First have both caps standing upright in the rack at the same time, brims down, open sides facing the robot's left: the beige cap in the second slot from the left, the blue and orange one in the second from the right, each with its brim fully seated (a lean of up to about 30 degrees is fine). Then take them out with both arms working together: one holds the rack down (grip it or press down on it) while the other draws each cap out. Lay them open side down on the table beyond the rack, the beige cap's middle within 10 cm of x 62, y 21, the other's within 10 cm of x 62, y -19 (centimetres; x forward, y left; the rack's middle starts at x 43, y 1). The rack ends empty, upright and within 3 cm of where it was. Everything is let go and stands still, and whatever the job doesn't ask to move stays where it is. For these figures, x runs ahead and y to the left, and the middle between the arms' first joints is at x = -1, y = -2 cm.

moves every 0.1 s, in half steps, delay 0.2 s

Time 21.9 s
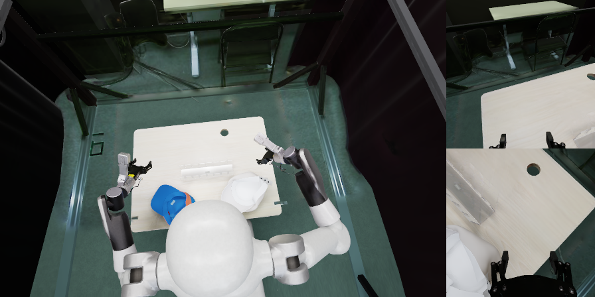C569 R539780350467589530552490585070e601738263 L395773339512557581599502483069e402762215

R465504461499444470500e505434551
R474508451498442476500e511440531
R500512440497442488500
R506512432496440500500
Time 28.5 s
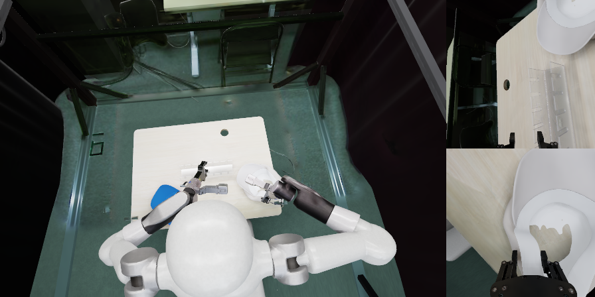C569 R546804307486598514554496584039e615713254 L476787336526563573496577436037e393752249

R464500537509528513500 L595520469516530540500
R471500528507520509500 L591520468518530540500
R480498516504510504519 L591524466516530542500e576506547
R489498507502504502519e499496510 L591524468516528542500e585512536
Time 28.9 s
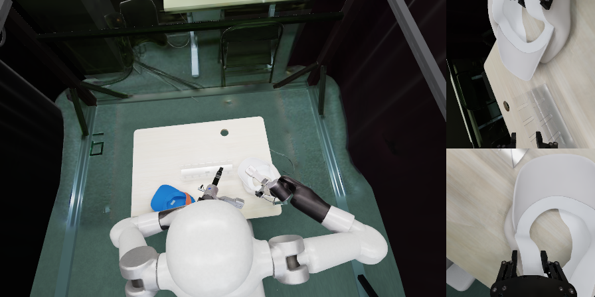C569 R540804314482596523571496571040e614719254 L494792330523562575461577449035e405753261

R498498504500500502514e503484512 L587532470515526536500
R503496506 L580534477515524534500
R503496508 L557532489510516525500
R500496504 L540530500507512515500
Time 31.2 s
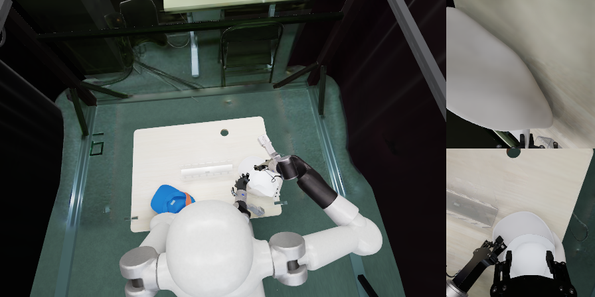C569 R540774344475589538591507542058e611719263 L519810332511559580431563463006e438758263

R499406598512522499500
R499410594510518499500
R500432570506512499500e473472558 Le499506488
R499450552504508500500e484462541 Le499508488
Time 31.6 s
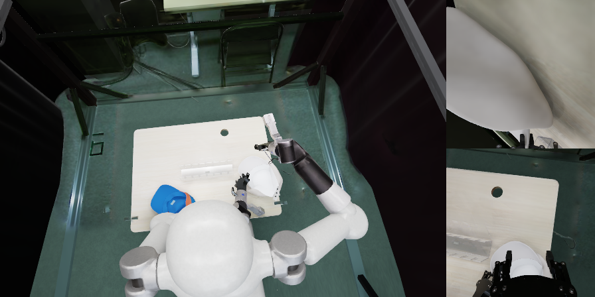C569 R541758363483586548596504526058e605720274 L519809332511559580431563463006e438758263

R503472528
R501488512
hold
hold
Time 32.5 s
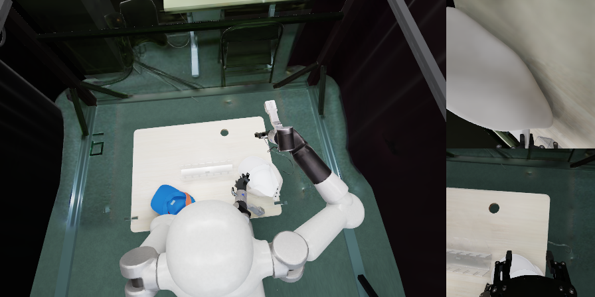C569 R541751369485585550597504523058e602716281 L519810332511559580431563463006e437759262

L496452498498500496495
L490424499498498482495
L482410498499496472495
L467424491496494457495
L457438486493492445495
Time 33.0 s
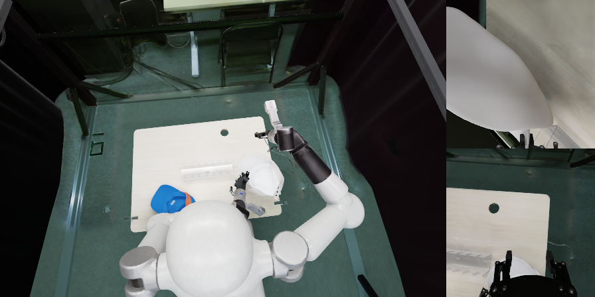C569 R541751370485585550597504523058e602716281 L518796331517558579439570462006e430759262

L441460483489490443495
L437470484489488441495
L427480485487486443495e422518386
L421486483485486444495e431510379
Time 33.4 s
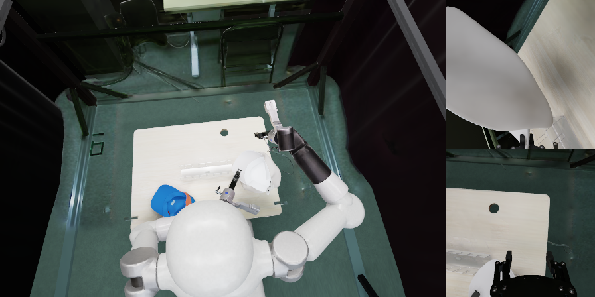C569 R541751370485585550597504523058e602716281 L509786329536551578475586455006e414761250

L413492484483486446495
L409496486483486448495
L407496487482484452495
L407496487482484452495
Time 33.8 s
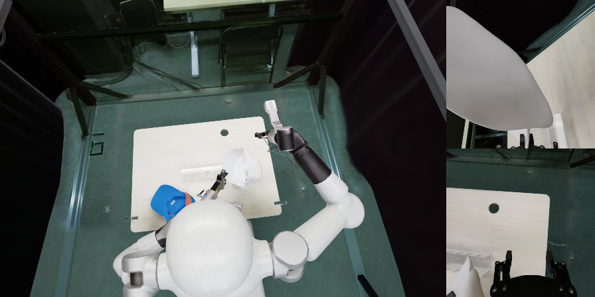C569 R541751370485585550597504523058e602716281 L494782326549542576514582445006e401761229

L411492490482484452495
L411494490480484452495
L413490490478482452495
L412490492476482454495
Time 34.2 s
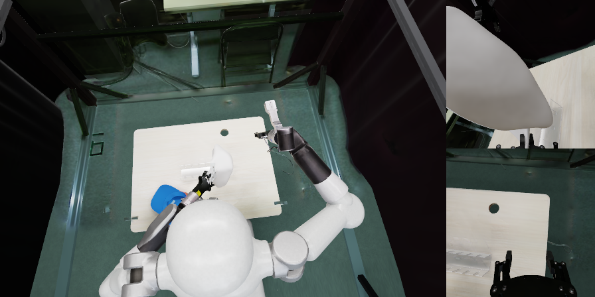C569 R541751370485585550597504523058e602716281 L477780324555534577548563439006e393756212

L418494495476482456495
L420502495476484456495
L434522494481486464495
L446540495486488473495
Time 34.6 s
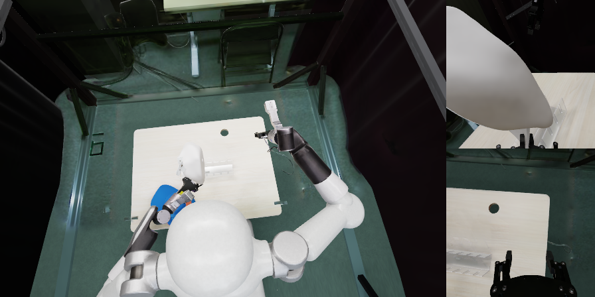C569 R541751370485585550597504523058e602716281 L460778322556528578572530438006e391751201

L472546495490494483495
L484544499495496491495
L496522500
L504506498
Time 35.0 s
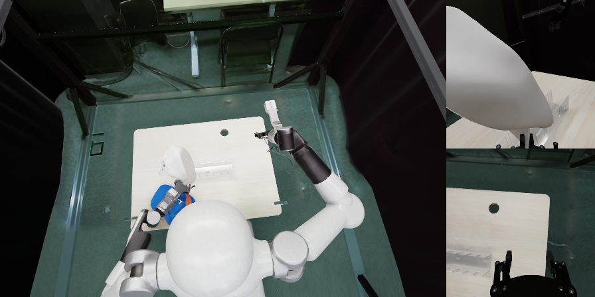C569 R541751370485585550597504523058e602716281 L452786322554526580579517441006e392750197

L506498499
L506498499
L504498498
L504498498
L504498498
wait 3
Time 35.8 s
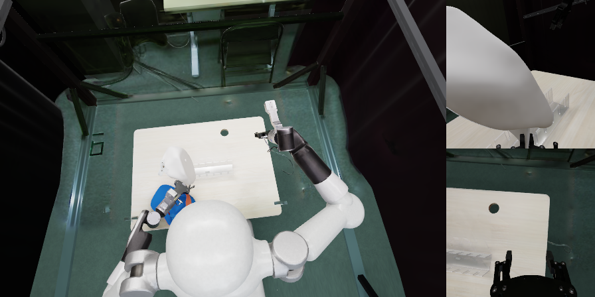C569 R541751370485585550597504523058e602716281 L453787322554526580579516441006e393750197

hold
L500506500500502500495
L500510500500504502495
L498510502
L498510504
L498514502
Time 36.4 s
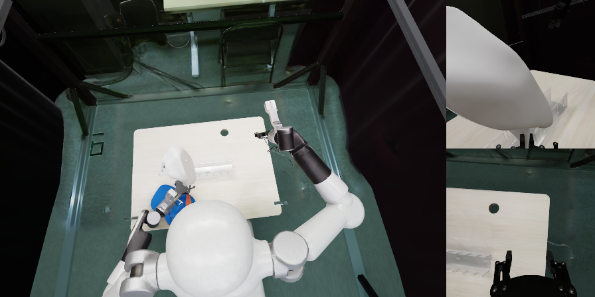C569 R541751370485585550597504523058e602716281 L453788322556526579578516439006e393751197

L498514502
L498512502
L498512502
L500512502
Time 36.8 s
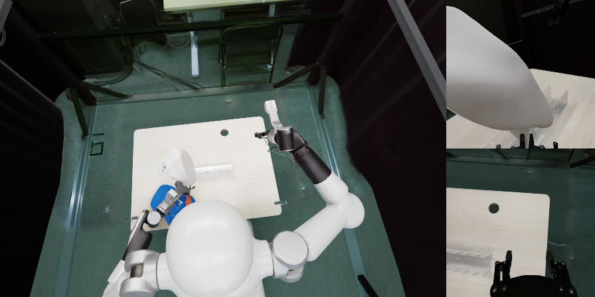C569 R541751370485585550597504523058e602716281 L453791322556526579578516439006e393751198

L500514500
L500514502
L498514502
L498512502
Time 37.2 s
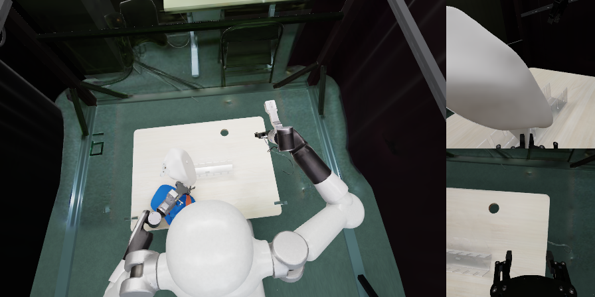C569 R541751370485585550597504523058e602716281 L453794322556526579578516439006e394752198

L500514502
L500512502
L498512502
L498514500
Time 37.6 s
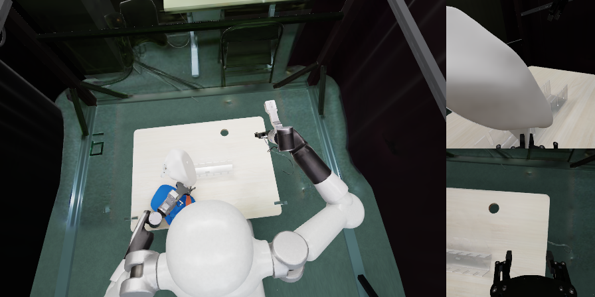C569 R541751370485585550597504523058e602716281 L453796322556526579578516439006e394752199

L500514500
L500512502
L498512502
L498512502
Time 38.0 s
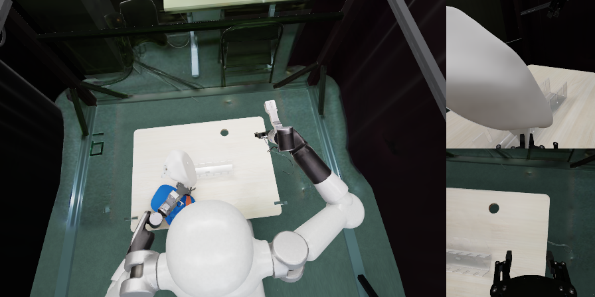C569 R541751370485585550597504523058e602716281 L453799322556526579578516439006e395753199

L500508502
L500504502
hold
hold
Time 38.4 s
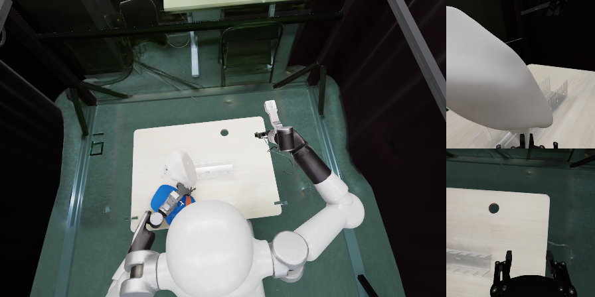C569 R541751370485585550597504523058e602716281 L453800322556526579578516439006e395754199

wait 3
L498502500498500500524
L498502500498500500524
L498500500500500500519
hold
hold
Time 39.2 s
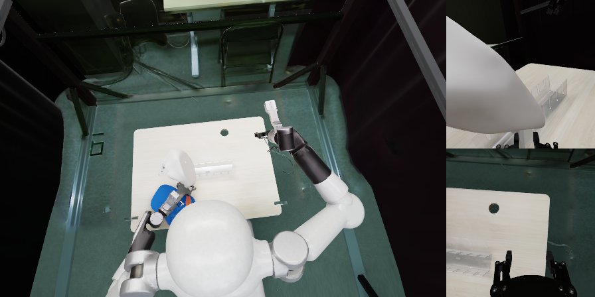C569 R541751370485585550597504523058e602716281 L453800322556527579578516439028e395753199

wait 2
L486492481
L471484461
L449484443501510510500
L433482438502518518500
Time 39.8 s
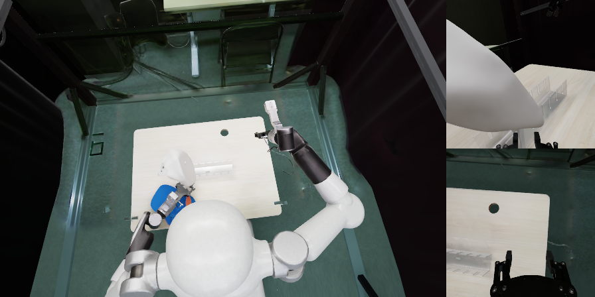C569 R541751370485585550597504523058e602716281 L450798318556526579578516439028e392749197

L421484443505528529500
L419486446507534537500
L418492450510534543500
L422496449512534545500
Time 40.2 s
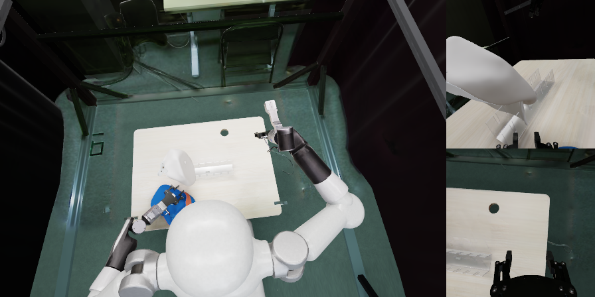C569 R541751370485585550597504523058e602716281 L435794307564534569561532428028e381735193

L429506447514530547500
L431512447513526551500
L441518446513516555500
L447520447513510559500
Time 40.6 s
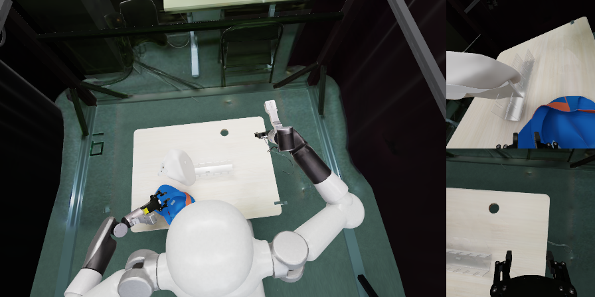C569 R541751370485585550597504523058e602716281 L420794297564550559528556422028e374720191

L457524442509500559500
L465526443507492559500
L479526446505488553500
L486528453502488546500
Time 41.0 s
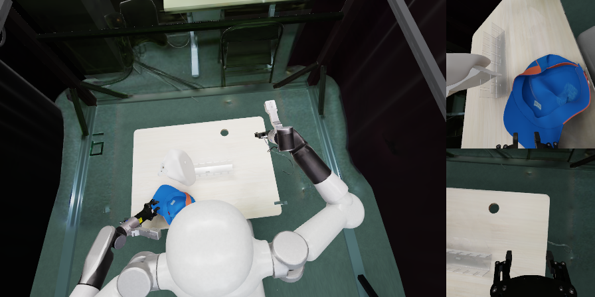C569 R541751370485585550597504523058e602716281 L409800287538569562496568427028e379714180

L497530470499490530500
L503530486500494518500e528526484
L502518496501498510500e521524490
L502506500
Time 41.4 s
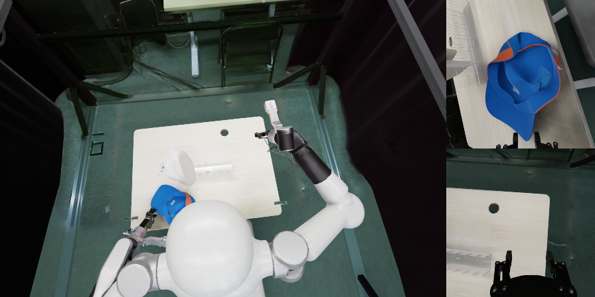C569 R541751370485585550597504523058e602716281 L407805281515575565483566427028e386714172

hold
hold
hold
L501510508
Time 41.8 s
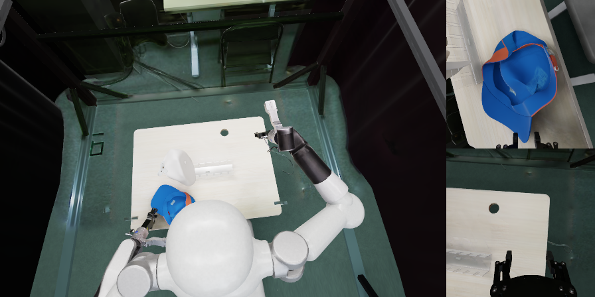C569 R541751370485585550597504523058e602716281 L407806281514575565483566427028e388717172

L503518514
L502522522
L502524524
L502520522
L502518518
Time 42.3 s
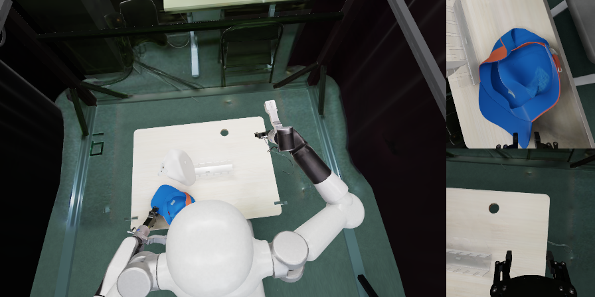C569 R541751370485585550597504523058e602716281 L407810284513575565483566427028e387721174

L501510510500500500471
L500502504500500500471
L500500502500500500483
L498502500498500500493
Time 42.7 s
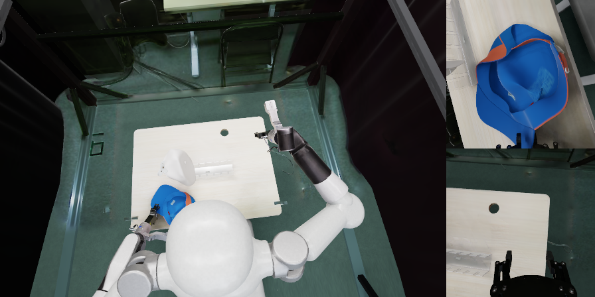C569 R541751370485585550597504523058e602716281 L408812287514575565483567427008e386724177

L498504498498500500493
L498504498498500500493
L498504498
L498504496
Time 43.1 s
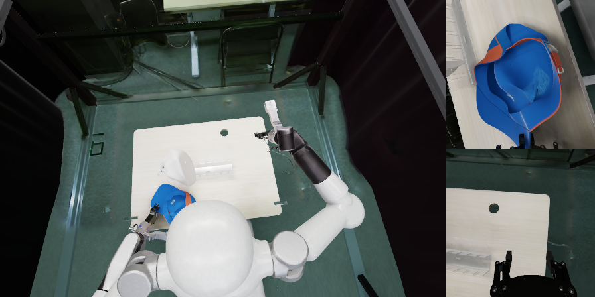C569 R541751370485585550597504523058e602716281 L408812287514575565483567427007e386723176

L498504496
L498504496
L498504496
L498504496
L498504496
L498504496
L502482496504498496493
L506462497511498491493
L523444490510502477494
L534434483507506467500
L546440478498510460500
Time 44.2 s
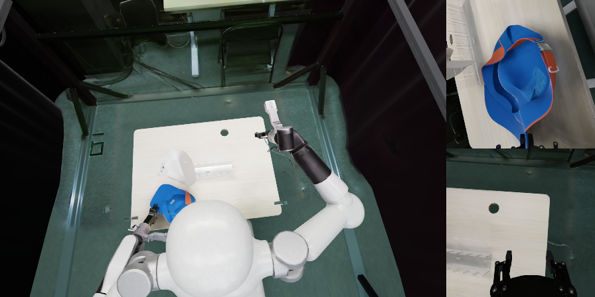C569 R541751370485585550597504523058e602716281 L410806286520570568489571430005e387720174

L559452471486512455500
L565456474480514452496
L568458476478512452496e485496515
L570458482476510456496e482504518
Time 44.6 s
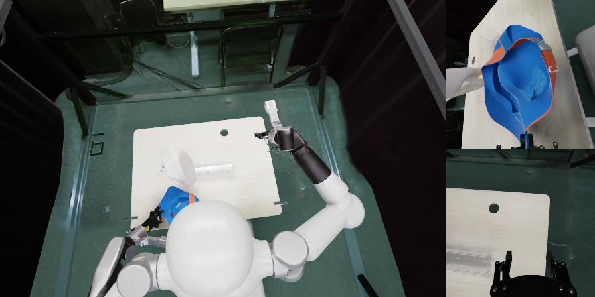C569 R541751370485585550597504523058e602716281 L422796280548564560508565424005e385714173

L571454492476506456496
L574450503474502457496
L575452509472498457496
L576448527476492460496
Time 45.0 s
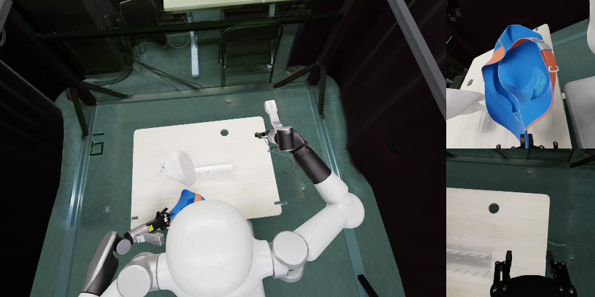C569 R541751370485585550597504523058e602716281 L437787277570555546524542413005e380714179

L571448541475486464496
L569448557477480466496
L568452568481476468496e496554540
L571460577484474474496e508574539
